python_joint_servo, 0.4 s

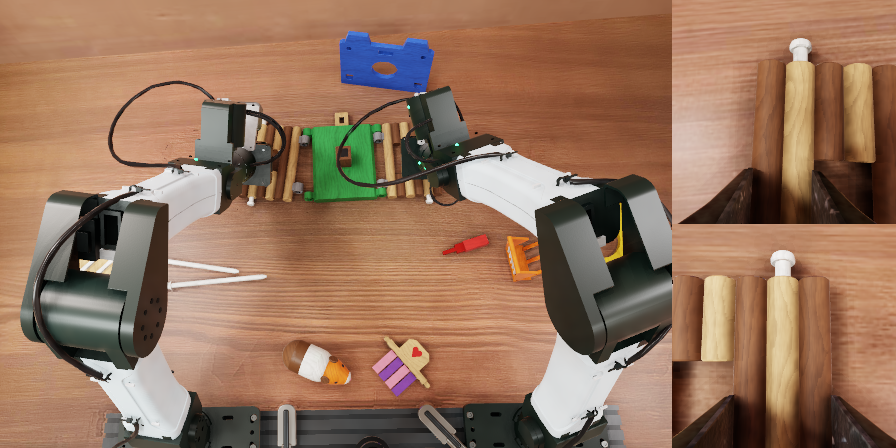R joints 20 116 67 -13 11 15, 442 -121 20, 52 1 -86, 3 -100 1, 46. L joints -9 113 58 0 0 -3, 446 179 23, 57 -7 -82, -11 -99 0, 31. Camera 50 10 786, 33 3 -94, -1 -100 -4
right.servo_j([0.350, 2.020, 1.171, -0.222, 0.186, 0.256])
right.gripper.move(0.046)
left.servo_j([-0.165, 1.978, 1.009, -0.001, 0.001, -0.050])
left.gripper.move(0.031)

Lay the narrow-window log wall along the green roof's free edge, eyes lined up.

right.servo_j([0.350, 2.028, 1.186, -0.223, 0.183, 0.256])
right.gripper.move(0.001)
left.servo_j([-0.165, 1.979, 1.014, -0.007, -0.005, -0.058])
left.gripper.move(0.000)
